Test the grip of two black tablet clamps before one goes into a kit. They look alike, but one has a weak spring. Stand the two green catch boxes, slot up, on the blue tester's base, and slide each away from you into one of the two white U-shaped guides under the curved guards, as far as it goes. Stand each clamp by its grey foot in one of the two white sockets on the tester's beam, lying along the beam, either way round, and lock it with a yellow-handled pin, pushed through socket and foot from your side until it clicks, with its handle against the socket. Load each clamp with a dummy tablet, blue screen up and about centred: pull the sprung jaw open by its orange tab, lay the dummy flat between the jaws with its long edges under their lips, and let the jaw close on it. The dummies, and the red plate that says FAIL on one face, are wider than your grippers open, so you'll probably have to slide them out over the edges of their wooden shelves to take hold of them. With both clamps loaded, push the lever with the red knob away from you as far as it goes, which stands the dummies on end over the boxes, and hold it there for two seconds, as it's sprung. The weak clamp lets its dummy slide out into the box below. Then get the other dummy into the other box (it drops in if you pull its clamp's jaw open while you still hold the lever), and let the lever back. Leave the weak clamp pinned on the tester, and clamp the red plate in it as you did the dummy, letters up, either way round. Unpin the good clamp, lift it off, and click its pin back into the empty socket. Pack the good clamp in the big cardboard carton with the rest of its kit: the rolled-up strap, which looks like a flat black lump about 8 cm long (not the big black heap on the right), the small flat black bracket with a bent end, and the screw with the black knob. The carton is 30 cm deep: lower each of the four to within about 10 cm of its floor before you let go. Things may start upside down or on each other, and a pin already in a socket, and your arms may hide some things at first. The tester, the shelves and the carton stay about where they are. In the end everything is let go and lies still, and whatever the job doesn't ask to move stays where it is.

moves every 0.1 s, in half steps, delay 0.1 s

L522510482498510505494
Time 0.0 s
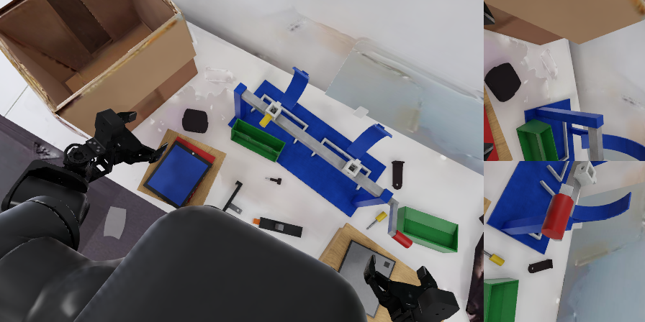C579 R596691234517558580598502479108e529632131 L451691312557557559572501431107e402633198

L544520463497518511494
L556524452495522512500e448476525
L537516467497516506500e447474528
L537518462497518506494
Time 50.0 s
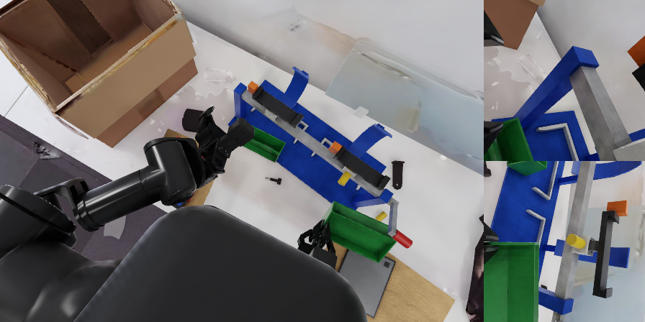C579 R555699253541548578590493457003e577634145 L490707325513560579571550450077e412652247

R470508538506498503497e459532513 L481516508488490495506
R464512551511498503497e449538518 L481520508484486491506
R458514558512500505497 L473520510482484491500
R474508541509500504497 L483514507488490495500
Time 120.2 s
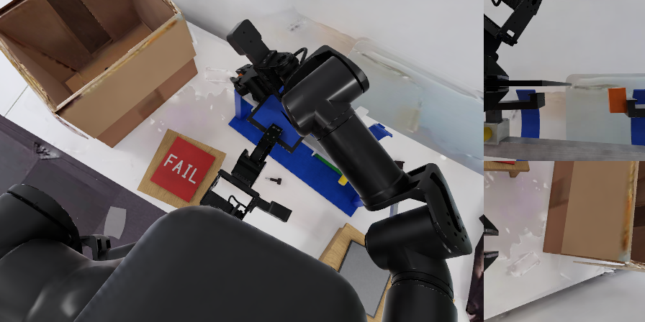C579 R502676338450577539561500579016e568622245 L525669305554501584500600500005e420654225

R494496501
R493496499
R493496499
R493496499
R493496499
R493496499
R494496501
R496496500
R496496500
R496496500 L484504513499498498496
R496496500 L467506524495498496496
R496496500 L461504530497498495496
R496496500 L464504526500498496496
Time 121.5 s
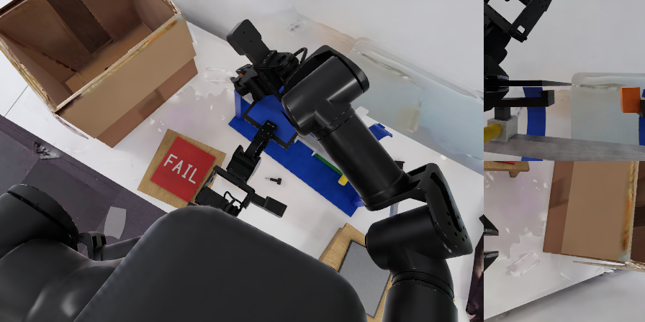C579 R502676339450577539561500579016e568622245 L521671308553501585502600498005e418654226

R496496500 L472506519e475494525
R496496500e509488504 L478506514e477496526
R496496500e509488504 L490498507
R496496500 L499496503
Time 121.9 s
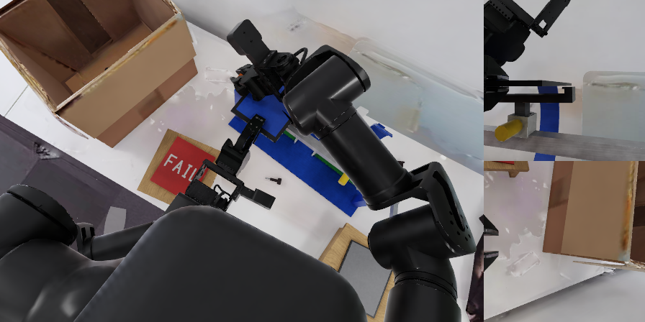C579 R502676338450577539561500579016e569621246 L515672312553501585503600497005e413653230

R496498500 L501504502
R496496500 L500512500
R496496500 L502518499
R496496500 L504516498
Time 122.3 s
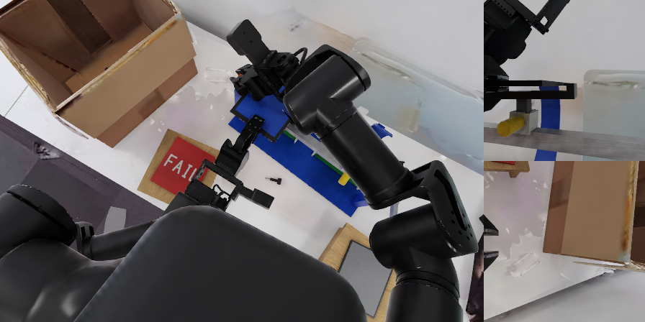C579 R502676338450577539561500579016e569620246 L515674312553501585503600497005e413653230

R496498500 L503508501
R496498500
R496496500e505492502 L501502502497500499514
R496496500e505492502 L500502500497500499514
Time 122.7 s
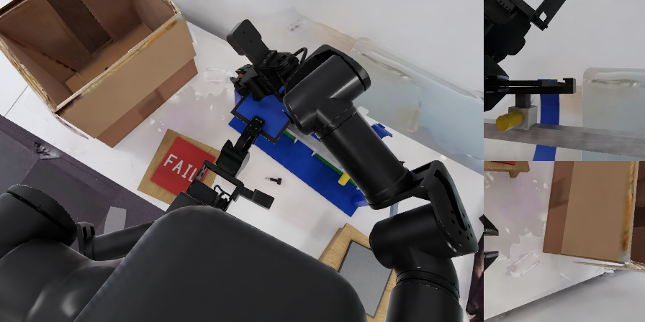C579 R502676338450577539561500579016e569620246 L515675312553500585503600498006e414653230

R496498500 L500500500500500500511
R496498500
R496496500
R496496500
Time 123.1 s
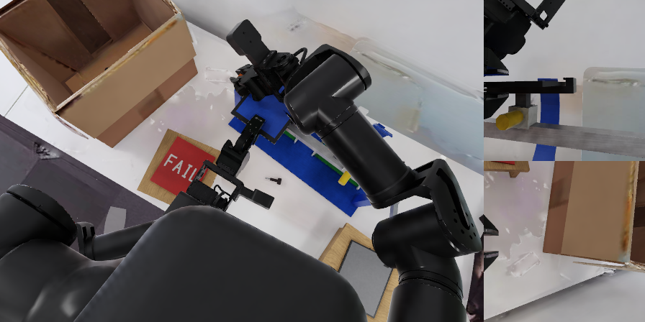C579 R502676338450577539561500579016e570619246 L515675312553501585503600497017e414653230

R496498500
R501496497
R507496492
R511498490
R513500491
R512502493
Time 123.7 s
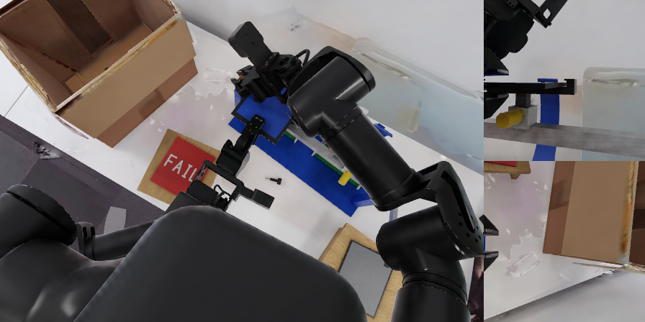C579 R503675337449577539560499580016e572619245 L515675312553501585503600497017e414653230

R512502493 Le496500514
R512502493 Le496500514
R512502493e516490496
R509502495e513490500
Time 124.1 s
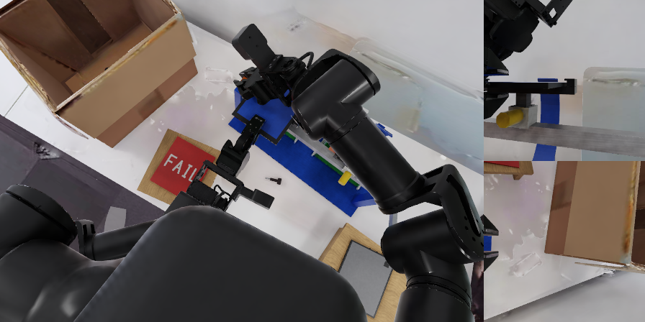C579 R504675336449577539560499580016e573620244 L515675312553501585503600497017e413653231

R507502496
R504502498
hold
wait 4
R502502499500500500520
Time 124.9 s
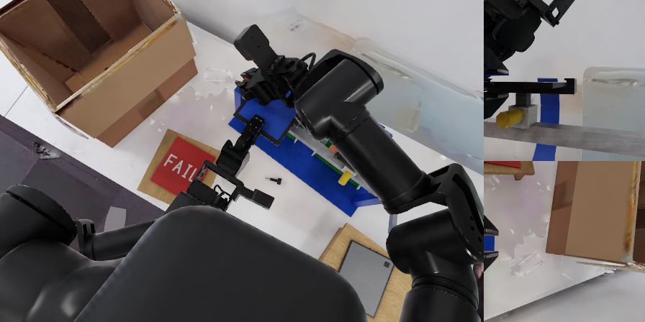C579 R505675336449577539560500580016e575618244 L515675312553501585503600497017e413653231

R502502499500500500520
R505502502502500499514
R506504503
R508504502
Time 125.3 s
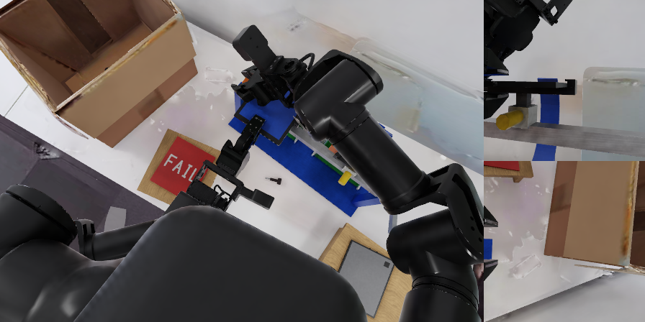C579 R504675335448576539560500580035e575618244 L515675312553501585503600497017e413653231

R509504504
R511504503
R523482492 L488496477494504501500
R537458480 L476492454489506501500
R542448485 L473496449489506501500
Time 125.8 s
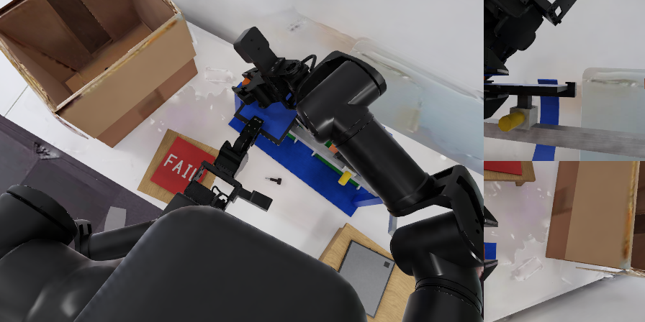C579 R505672332448577538559501581035e577618243 L514674310554503584503600495017e411652231

R541466471503504496500 L484494465485510501500
R544484454501504493500 L493490479480514501500
R547494443499504494500 L496480484480514501500
R532496470 L497488490489508501500
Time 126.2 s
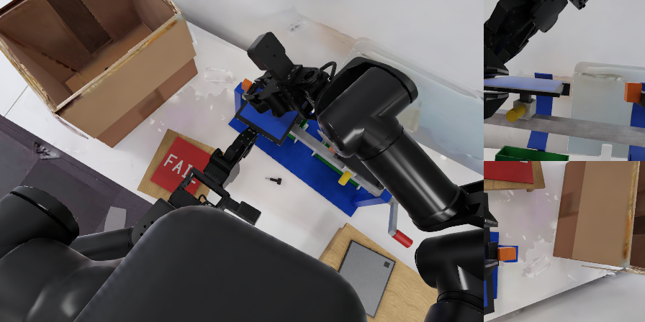C579 R512666324450578538560499580035e586617237 L511673303560514579501598482017e402647231

R531502468503502496505 L499488494489508501506
R536506452502502495505 L501490493481512503506
R546510442499504494500 L499480494481512503500
R533506464500504496500 L500486496489508501500
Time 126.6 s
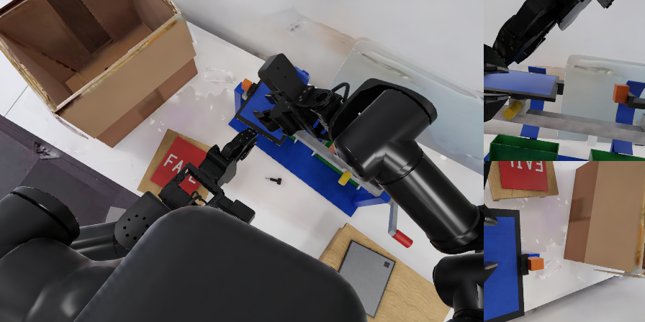C579 R519666313453579538560498580039e593618229 L511671301566525571497595469022e396644235

R532504463502504495500 L502486495488508499500
R537506451502504495500 L501488493483512502500
R544508443501504493500 L502480495483514502500
R532506463500502496500 L502486499489508501500
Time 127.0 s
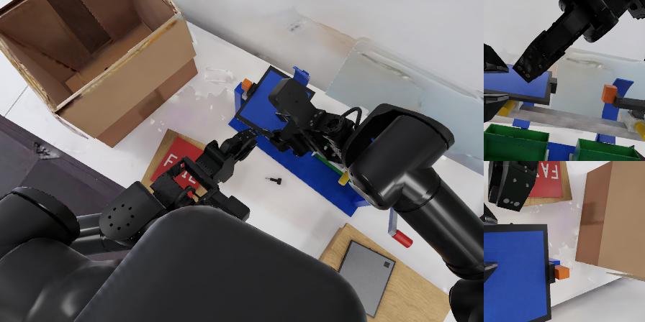C579 R524667304455580539561496579039e598618221 L511669300570533563494591460022e393641238

R530504464500502496505 L504486500489508501505
R537506451502504495505 L505488497483510502505
R543508441501504493500 L506480499483512502500
R531508461500504496500 L504484500489508501500
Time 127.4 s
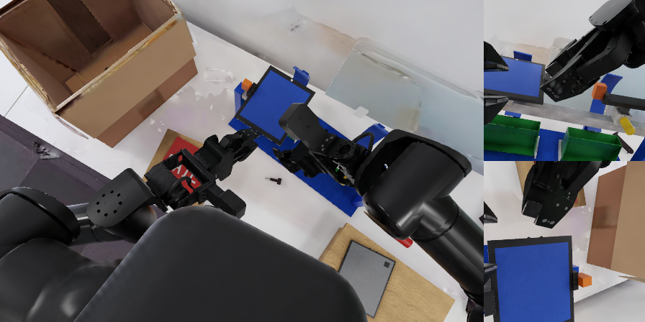C579 R529668293458582539562494579043e603617212 L512667298574541554489586450026e391639243

R532508463502504495505 L506484503489508501500
R537510451501504493505 L511490499484510504500
R542514442500504491500 L514482504484510504500
R530508464501502493500 L511488503489508501500
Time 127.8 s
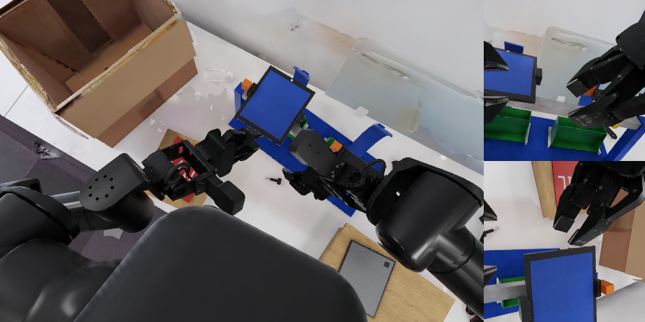C579 R535670283461583539562492578048e607616202 L514666297576549543483579441026e391639247

R528516463501504493508 L512488505489508501500
R531524452502504490508 L516492501484510504500
R533532439501504488505 L522486507484510504500
R524522460500504491500 L515488508489506501500
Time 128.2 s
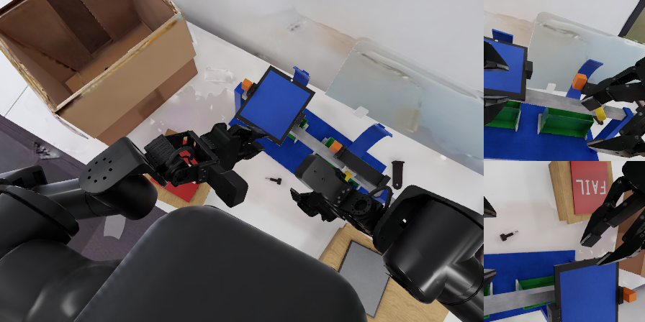C579 R540673273466585540563489577055e610613193 L517665296577556531476571433026e393640252

R521528462499504489512 L516490509489504501505e526518511
R524538456501504486512 L522496504482508505505e538524516
R526546443501504484508 L526492507482508505500
R517532459500502491500 L517492511490504503500
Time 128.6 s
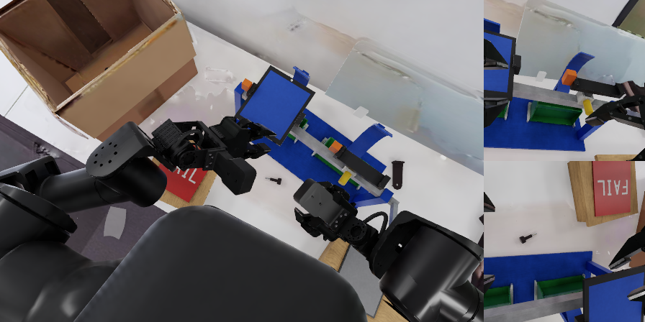C579 R544679264474587541563483575067e610612186 L521664296577561519470561427030e399644256

R514534463499504489514 L523494508488506504500
R519546458501506484514 L529500503481508508500
R517556446501504484509 L536496508480508506500
R513538461499502489500 L525496505488506502500
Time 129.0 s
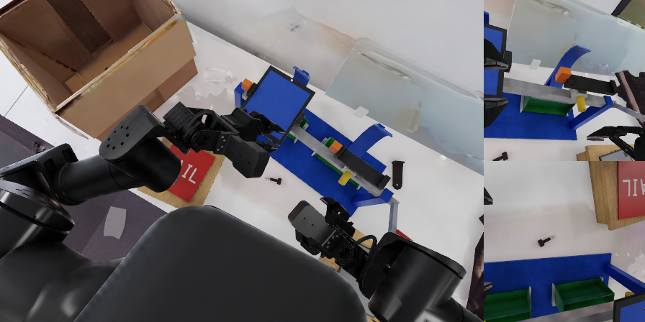C579 R546687256483589543564477574080e610613181 L525663297575566508463551422031e407647262

R513538461499502489513 L527498508488506504500
R521544459502504483512 L534504505483508507500
R519554442498504483509 L541500510481508508500
R512536462499504489500 L528500506487506505500
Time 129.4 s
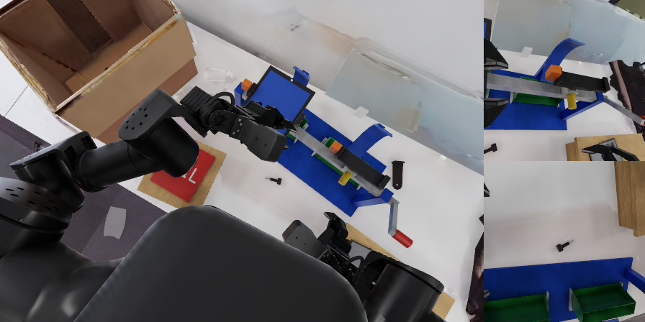C579 R549695247492590543562471573092e609615176 L531664297572569496457540419031e416649268

R519534463498504488509 L532498508488506504500
R530540455501504484508 L539504504482508509500
R531548443501504484506 L545502508480508509500
R521532462499502489500 L528498506488506504500
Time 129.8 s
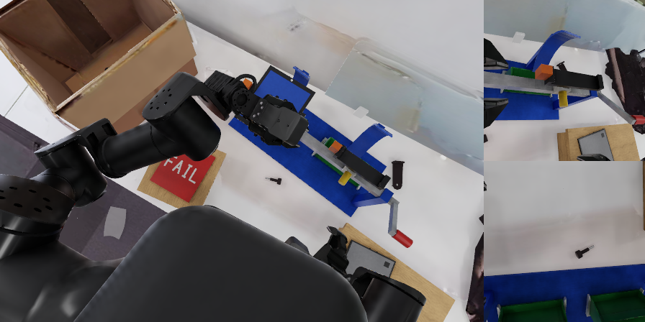C579 R552702239501590544561465571101e607616172 L538664298567572483450527418031e426649274

R522528461497502490500 L529500507489506506500
R538532457501504484500 L538504503481508508500
R541540440498504483500 L547502507480508509500
R541536440499502485505 L545504508480508509505
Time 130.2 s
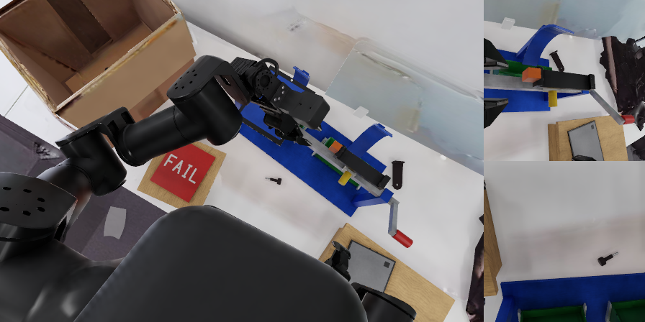C579 R557708230509590543560460570102e606615168 L544665299563572471445515418031e437647279

R546534442499502485505 L545502508478510509505
R547532443499504485500 L545502508480510509500
R547530443499504485500 L529500507491506505500
R547528443499502485500 L510500502e504484520
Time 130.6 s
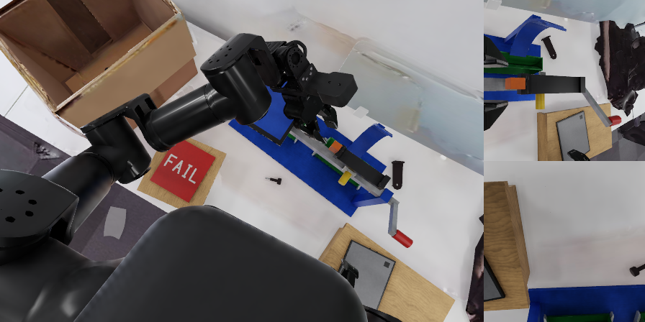C579 R564714219518589542557455569106e606613163 L553666300556571457439500420035e448644285

R544526447498502488500 Le491486518
R531516465498502492500 L497500504
R529512473500500491500
R528512476502500490500
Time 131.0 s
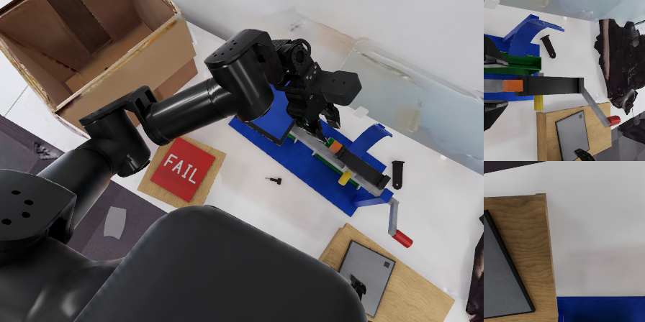C579 R571718210525588541555453568107e606611160 L553665300555571457439499421035e448642287

R526514473500500491500
R523510479501500493500
R520508483 Le492492511
R518506486 Le493490513
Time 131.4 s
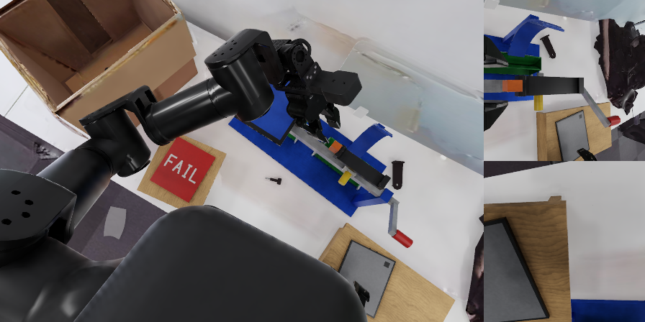C579 R574720206528587541554450568107e605610159 L553665300555571456439499421035e448641287

R517506489500500496500
R517504489499500494500e494502489
R515504490e494502489
R513504491502500495500
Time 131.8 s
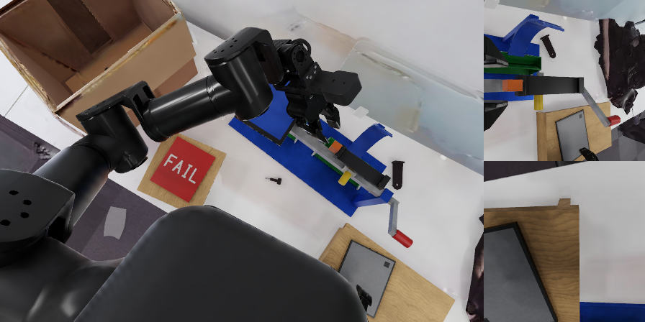C579 R576721203530587540553450568107e605610157 L553665300555571456439499421035e447640289

R514504493
R512502498
R510500502
R508500502
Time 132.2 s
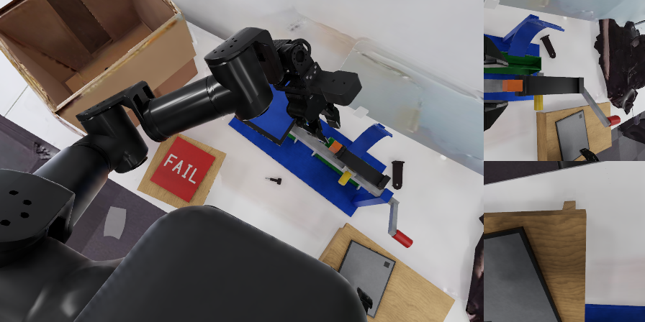C579 R576722202531586540553449568107e605610157 L553665300555571457439499421035e447640289

R508500502
R510500502
R510500502
R508500502
R508500502
R508500502
R508500502
R508500502
R508500502
R508500502
R505498502
R503498501
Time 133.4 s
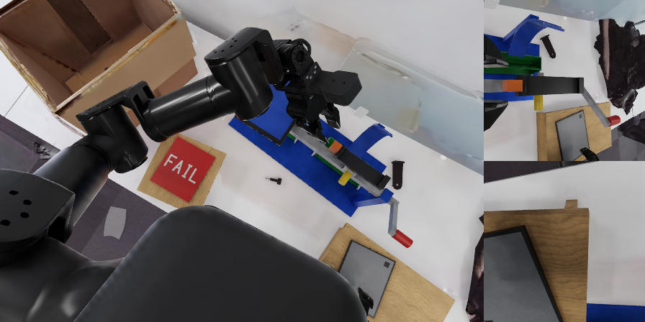C579 R577722202531586541552449568107e605610157 L553665300555571457439499421035e447640289

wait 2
R508512507 L514522488
R512524514498502501500 L529544473
R515528519 L531548468
R515528519 L526542473
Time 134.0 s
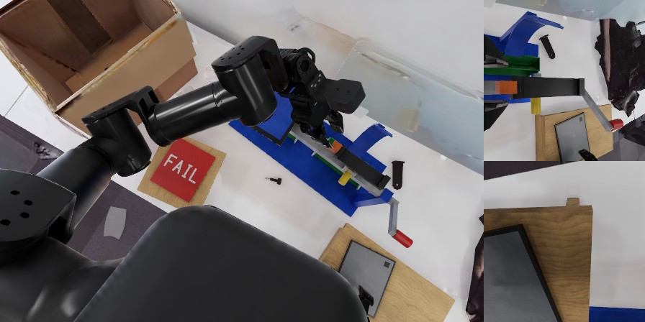C579 R579725203531586540553449568107e604611157 L557670297556571457439500421035e449641287

R510520511500500500486 L515522485
R504510507500500500486 L504508491
R501502502500500500479 Le493492513
R499500498500500500487 Le492490515
